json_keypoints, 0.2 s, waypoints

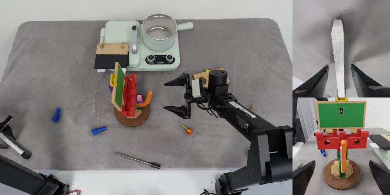R 319 -93 165, 6 99 -16, 100 -6 -2, 90. L 184 533 23, -14 -21 -97, 82 -57 0, 35. Camera -12 -12 873, 42 -1 -91, -1 -100 0
{"right": {"points": [312.3, -211.7, 183.8, 264.0, -90.1, 166.2, 374.0, -96.6, 164.2]}, "left": {"points": [201.5, 558.2, 138.5, 206.8, 517.5, 22.5, 161.7, 548.5, 22.5]}}

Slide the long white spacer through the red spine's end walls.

{"right": {"points": [312.6, -211.7, 183.8, 263.7, -90.1, 166.1, 374.6, -96.5, 164.0]}, "left": {"points": [201.5, 558.3, 138.5, 192.5, 527.3, 22.5, 176.0, 538.6, 22.5]}}
